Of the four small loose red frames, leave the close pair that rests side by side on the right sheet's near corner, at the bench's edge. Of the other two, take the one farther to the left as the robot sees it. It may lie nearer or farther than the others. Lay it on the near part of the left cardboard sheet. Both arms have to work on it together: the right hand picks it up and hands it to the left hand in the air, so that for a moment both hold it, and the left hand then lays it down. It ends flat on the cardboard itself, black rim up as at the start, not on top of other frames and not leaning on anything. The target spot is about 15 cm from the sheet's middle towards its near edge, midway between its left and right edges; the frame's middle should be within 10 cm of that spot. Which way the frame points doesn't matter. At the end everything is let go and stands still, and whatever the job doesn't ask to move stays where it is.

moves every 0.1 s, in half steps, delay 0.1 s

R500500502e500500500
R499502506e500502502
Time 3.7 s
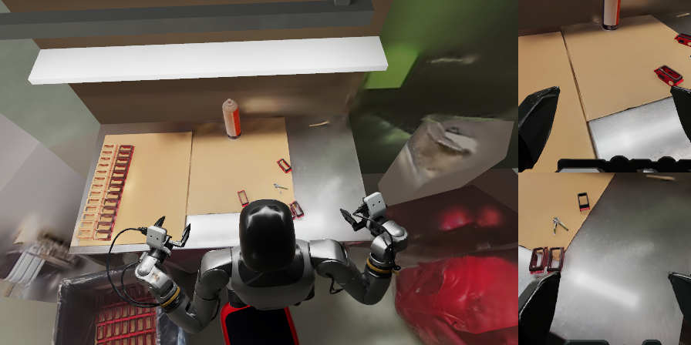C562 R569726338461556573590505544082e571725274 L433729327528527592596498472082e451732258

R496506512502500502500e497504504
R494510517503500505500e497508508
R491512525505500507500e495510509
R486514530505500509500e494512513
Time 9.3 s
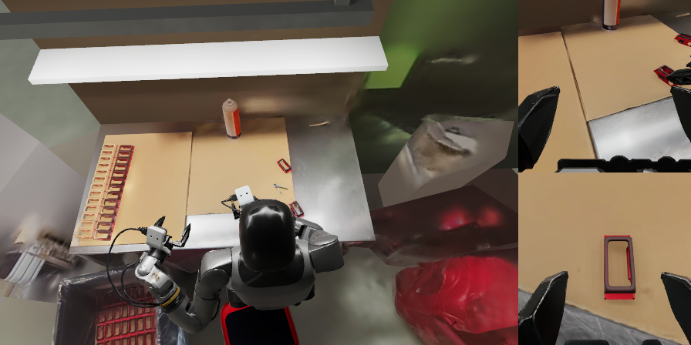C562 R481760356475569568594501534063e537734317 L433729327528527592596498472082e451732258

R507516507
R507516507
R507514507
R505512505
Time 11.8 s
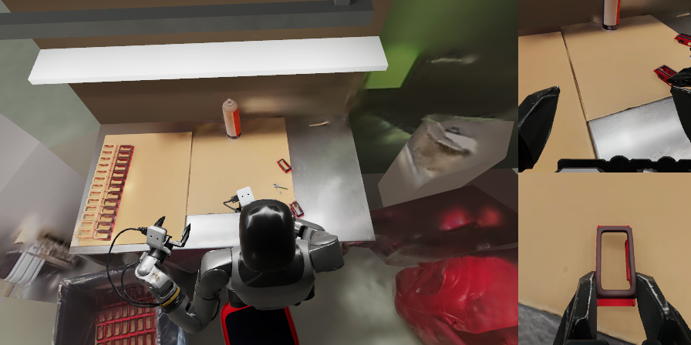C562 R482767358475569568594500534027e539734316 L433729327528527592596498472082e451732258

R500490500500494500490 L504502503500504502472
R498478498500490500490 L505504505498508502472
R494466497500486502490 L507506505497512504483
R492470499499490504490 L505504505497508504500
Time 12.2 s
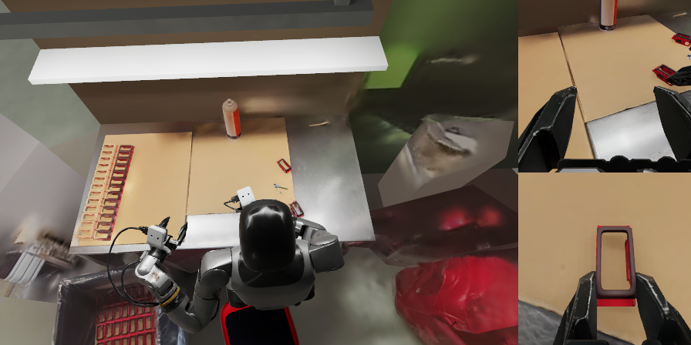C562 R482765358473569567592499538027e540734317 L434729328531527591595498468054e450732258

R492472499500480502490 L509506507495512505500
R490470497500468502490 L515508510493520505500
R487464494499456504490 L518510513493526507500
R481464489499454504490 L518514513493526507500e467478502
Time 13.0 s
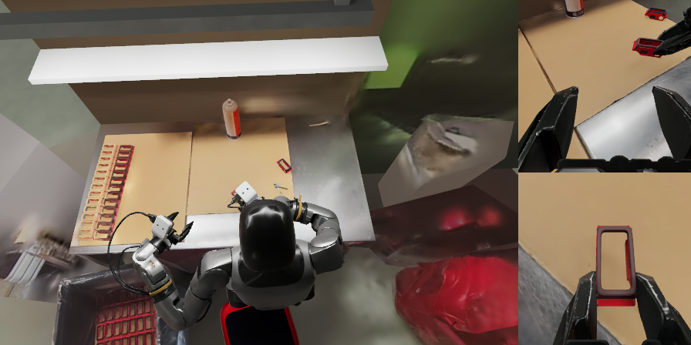C562 R480757356449569551570499571027e547726326 L439732331549537579584502446054e442727260

R476470485497454504490 L520512513493528509500
R480474487499456504490 L518514513493526509500e465474517
R478476487500456502490 L516514512493526509500e466470515
R479478491502456502490 L518512515493526507500
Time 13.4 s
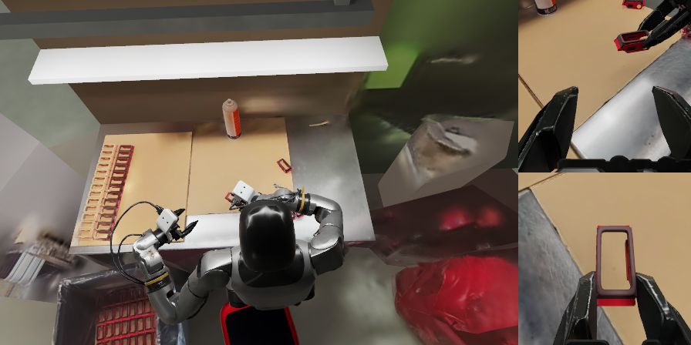C562 R475753352435570531544502590027e549719331 L443735333560545566573503431054e436724264

R479480491502456502490 L520508515495526503500
R481482493502460502490 L518508513495526505500
R484482498504474503490 L511506508495518505500e477476517
R484482500504476503490 L509508507495516505500e478472515
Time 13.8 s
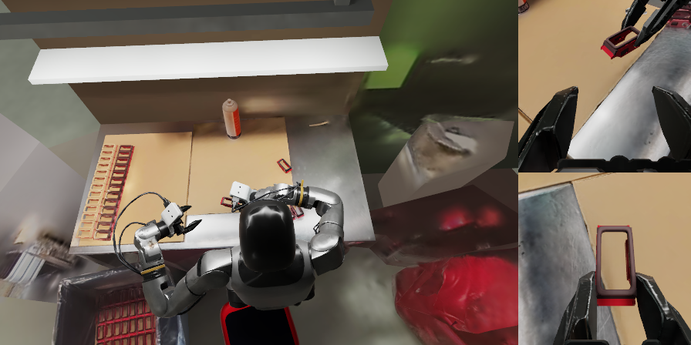C562 R472752349430570513521503598027e548714334 L446737336568549555561503421054e432721268

R484482500501474504490 L511506510497516504500
R484482502503472505490 L513502512500516502500
R482484500503474505490 L511500512497516504500
R482482500503476505490 L509502509497516504500e483476522
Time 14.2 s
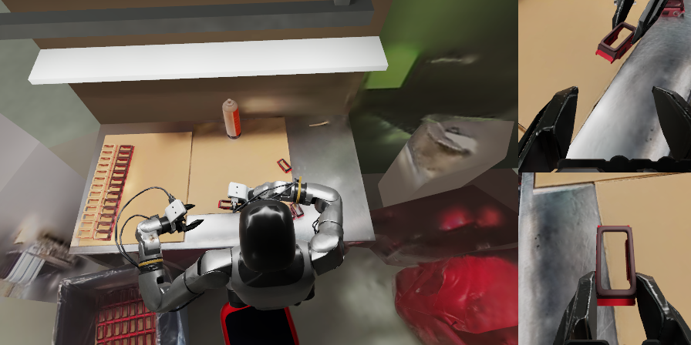C562 R471751348429570503507503600027e547711336 L448739337571551548555502416054e429718271

R482482502503478505490 L507502509497514504500e483474520
R484482502503480505490 L507500507498512502500
R487482504503488505490 L505496509500506500500
R489482505503490505490 L505496509502506502500
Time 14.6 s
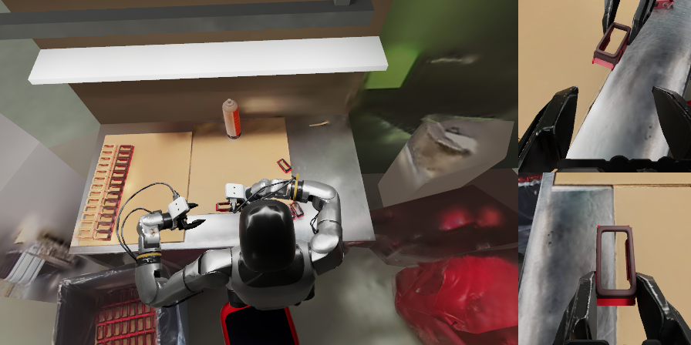C562 R469751346429570493493503600027e545709337 L449740337574555540547500412054e427715274

R487482504503488505490 L505496509502506502500
R485482506503486505490 L503496508502508502500e490478515
R485482504503486505490 L501496508500508502500e488474516
R487484504503486505490 L503494508500508502500
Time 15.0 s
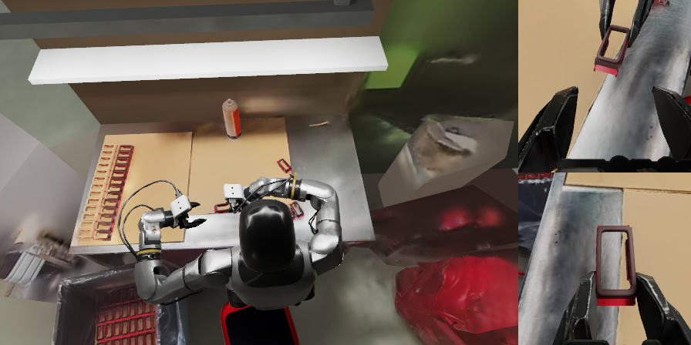C562 R468751345429570488486504599028e543708337 L450741338574556536543500410054e426713276

R487482504503486505490 L505494511502508500500
R489482507503492505490 L503494508
R489482507503492505490 L501496508502504500500
R487482504503490506490 L501496508500506502500
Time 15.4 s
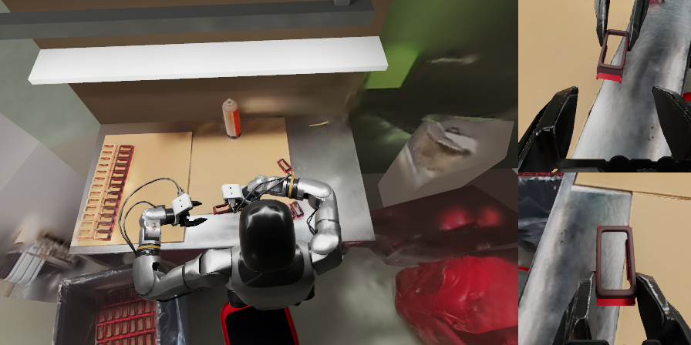C562 R467751344431570482479504598028e542708338 L451741339576556533540500408054e425711279

R485482506503486506490 L501496510499508504500e492480517
R485482506503486505490 L501496508499508504500e492476517
R487484506503486505490 L503496508502508502500
R489484507503490505490 L505492511
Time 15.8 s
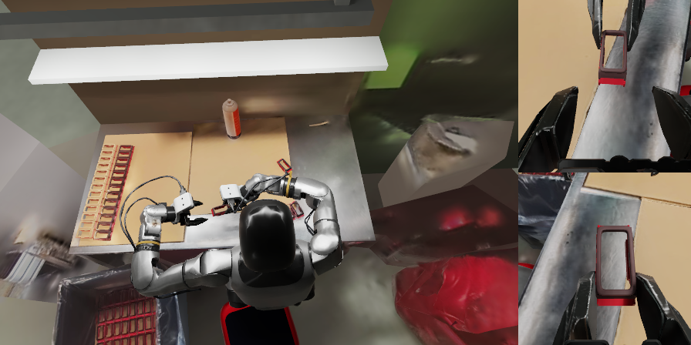C562 R465750343432569476470504595028e539707338 L452742339576559527534498406054e424709281

R491484507503496505490 L501492508
R493482509 L497492506
R493482509 L497490508
R493482509 L497490508
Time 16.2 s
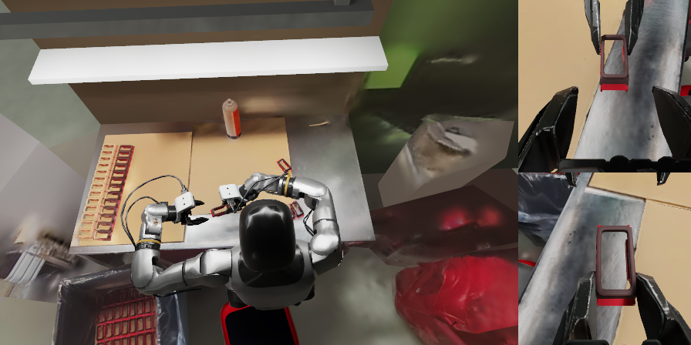C562 R465751343432569474468504595028e539707338 L452742339577558526533498406054e424709282

R493482509 L497490508
R495486507 L497492508
R497490506 L497492506
R497494504 L497494504
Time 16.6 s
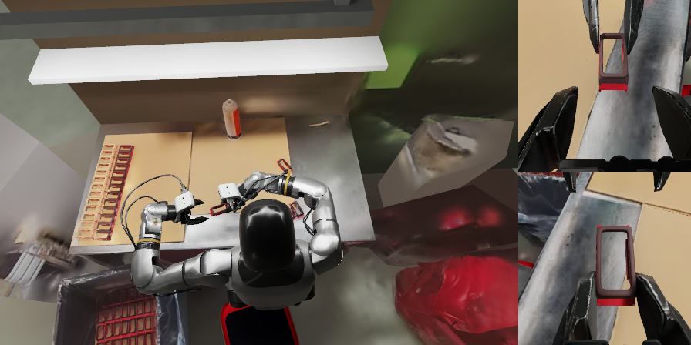C562 R464749344432569475468502595028e538706338 L452742340577559527533499406054e424709282

R500496502
hold
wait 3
L514512504
L525520508
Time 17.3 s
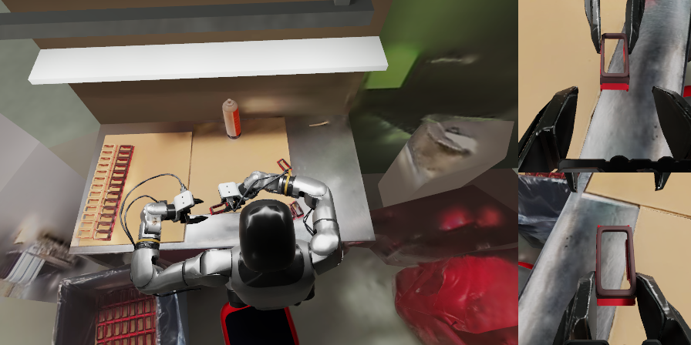C562 R464748344431568476468502595028e539706338 L452741340576558528534500406054e424709282

L531526506
L526528502
L522524503498504502500
L520520503
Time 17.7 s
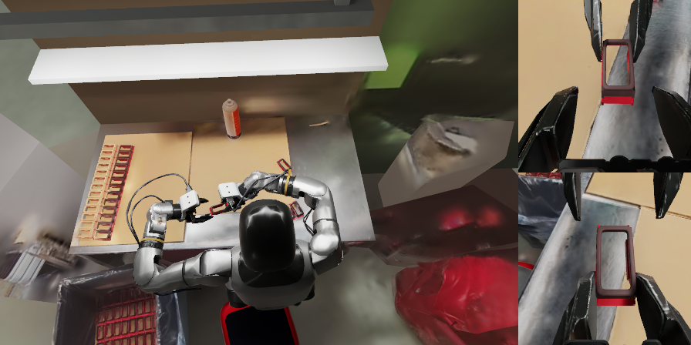C562 R464748344431568475468502595028e539706338 L456744342577557528534500406054e424711283

L518518500
L516518498
L514514500
L514514502
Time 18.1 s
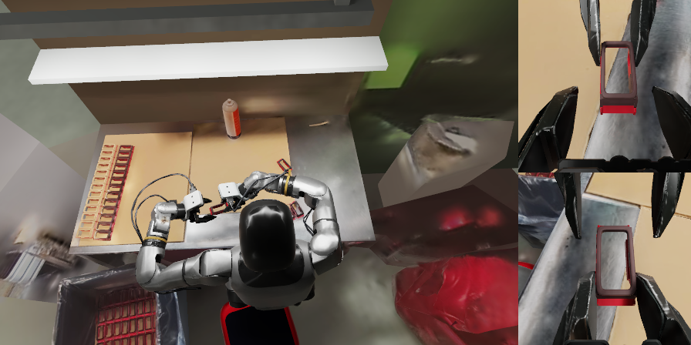C562 R464748344431568475468502595028e539706338 L458746342577558527533500406054e424712284

L514514502
L512510500
L508508497500502500460
L506506499500502500460
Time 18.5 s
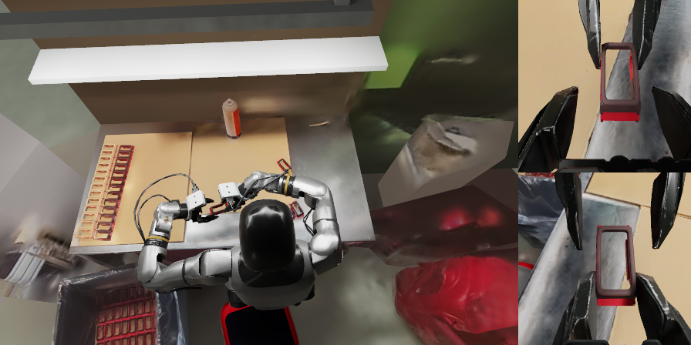C562 R464748344431568475468502595028e539706338 L460747343577558527533500406047e425713285

L506506499500502500460
L504504499500502502473
L502504498500502502473
L502504500500502502473
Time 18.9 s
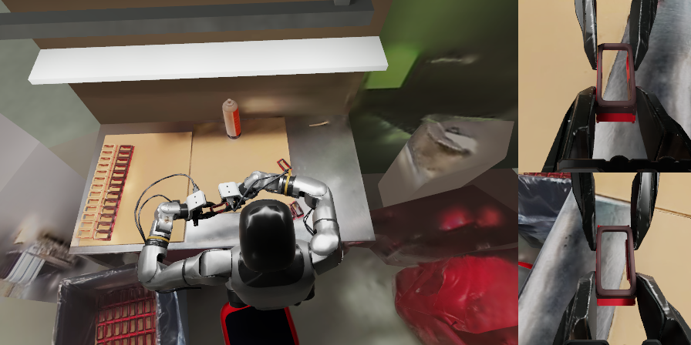C562 R464749344431569476469502595028e539706338 L460747343577557527533499406027e425713285

L502504500
hold
hold
hold
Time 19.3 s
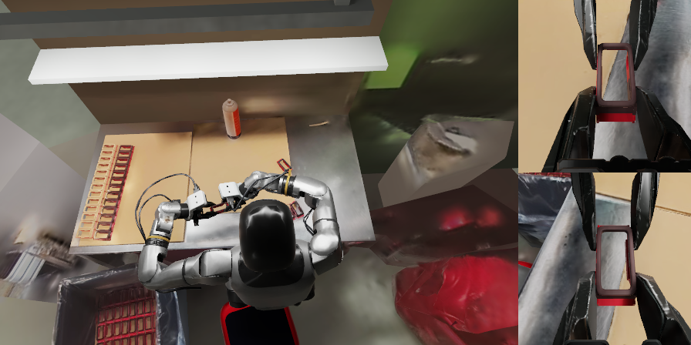C562 R465749344432569476469502595028e539706338 L460748343577558526532500405027e425714285

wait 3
R498500500500500500515
R500500500500500500515
R510492503500500500531
R525490511501504496520 L502494500
R529484512501502496510 L500496500
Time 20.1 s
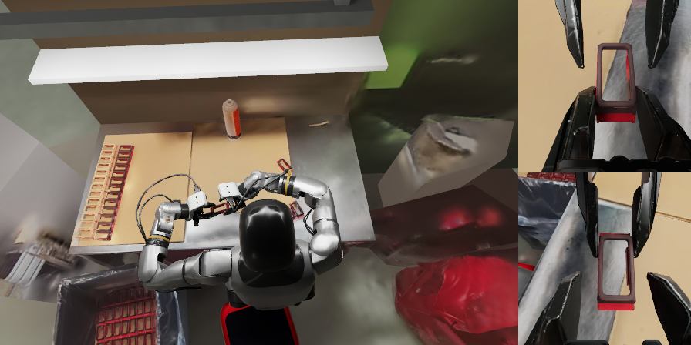C562 R465747344431568476468501595059e540705339 L460748342577559525532500405027e425714285

R529482510 L500494502
R529482512 L500494502
R527482512 L500496502
R517490506
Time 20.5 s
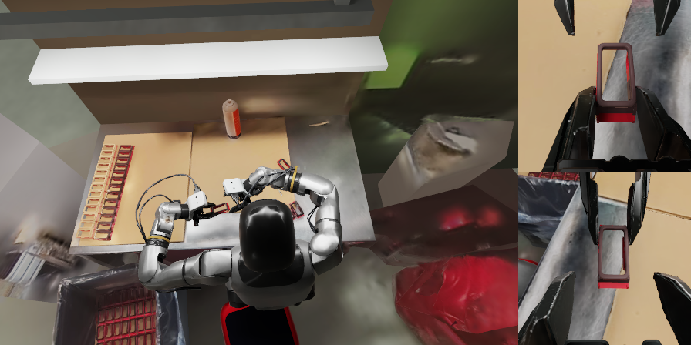C562 R469743346431568475467501595059e543703339 L460748343577559526532500405027e425714285

R512498504
R508504503
R507504507
R507504507
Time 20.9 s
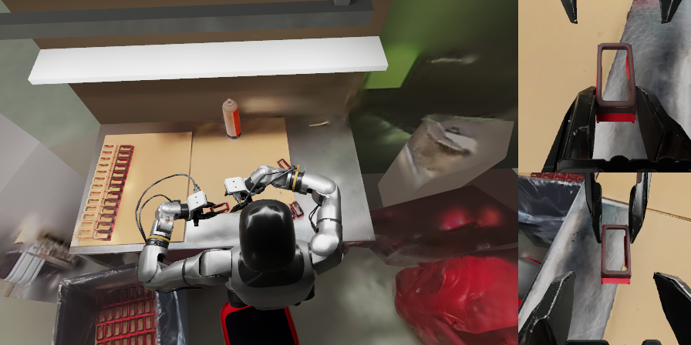C562 R470742345431568475467501594059e544702339 L460748343577558526532500405027e425714285

R507504507
R505504507
R503502505
hold
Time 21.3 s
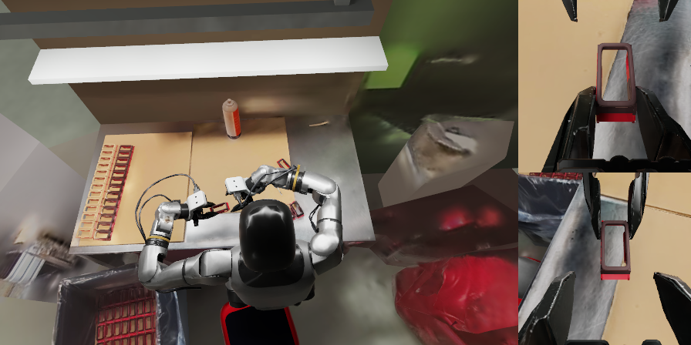C562 R470742346431569476468502595059e544702339 L460748343577558526532500405027e425713284

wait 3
L484500500500492500490
L468500500500484500490
L443498500500470500490
L429492504502462500490
L419490505504456501490
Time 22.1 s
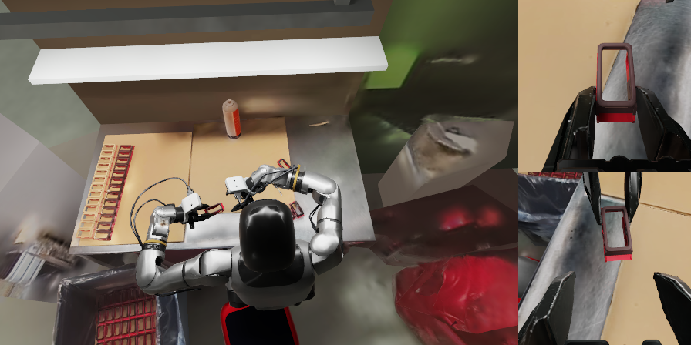C562 R470742346431569476468502595059e544702339 L453749341573559535545498411027e425712281

L416486507506454501490
L414488506506454501490
L412488506504452501490
L411492504502452500490
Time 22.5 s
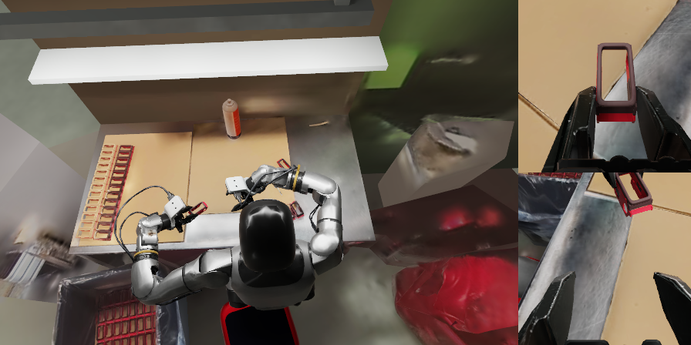C562 R471743346432569476468502595059e544702339 L440748342562559552565499424027e425710275

L409492500502452500490
L409494500502452500490
L409496498500452500490
L409500498500450500490
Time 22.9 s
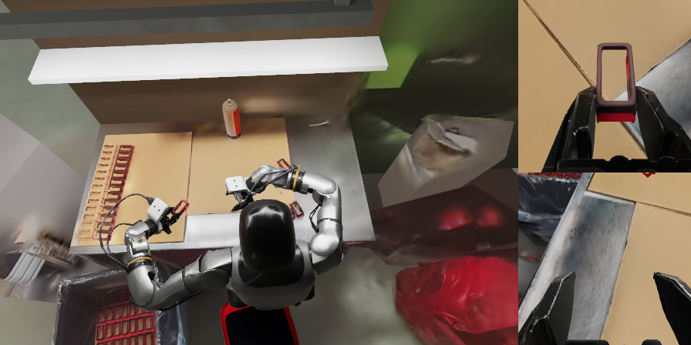C562 R471743346432569476468502595059e544702339 L425747342545558567583500444027e426710271

L410502494498450498490
L408506491498450498490
L408508491498452500490e504514501
L408512491498452500490
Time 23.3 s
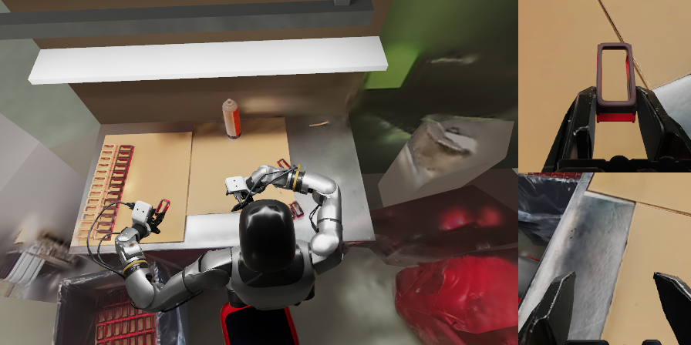C562 R471743346432569476468502595059e544702339 L410746342525558578595499470027e426711271

L409516489496452501490
L407526483494452501490
L411532484496452501490
L424548483494454501490
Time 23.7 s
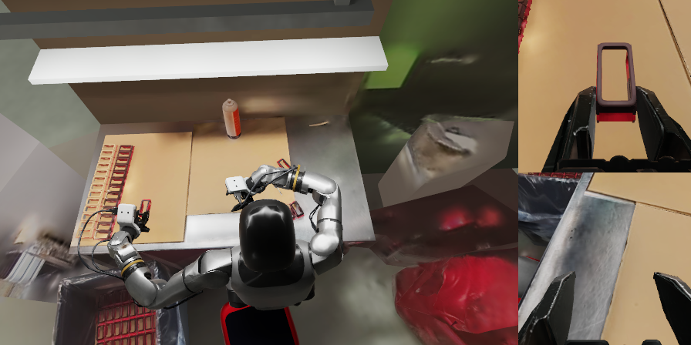C562 R471743346432569476468502595059e544702339 L394748342500556583600499500027e427714273

L438556483492458501490
L456552484492468501490
L474550484492480501490
L486546486492490501490
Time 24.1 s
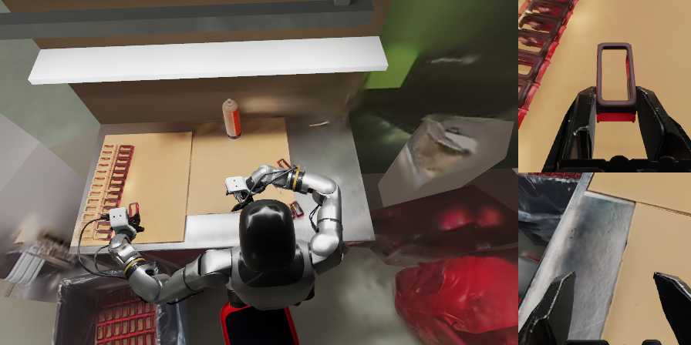C562 R471743346432569476468502595059e544702339 L386754341485557581598498520027e427717276

L491542491494496503490
L493536491494498503490
L497532490494498501490
L499528490494500501490
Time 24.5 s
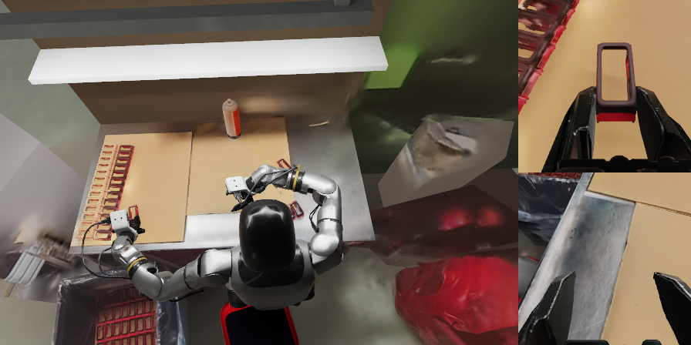C562 R471743346432569476468502595059e544702339 L384760341481557580597498524027e428720278

L501526492
L501524494494500503490
L501524492494500501490
L501522492
